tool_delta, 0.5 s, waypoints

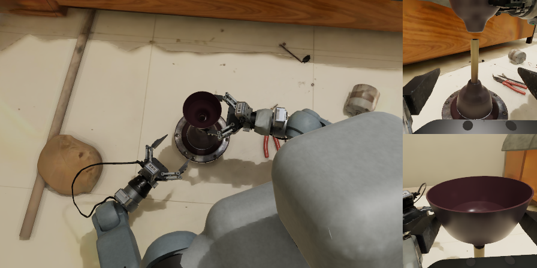R -5 1051 331, -98 11 18, 18 0 98, 94. L -68 1136 253, 68 1 74, 74 -1 -68, 101. Camera 1364, 0 97 25, 100 0 0

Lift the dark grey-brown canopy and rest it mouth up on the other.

R492501501500500500484 L502499498500500500500
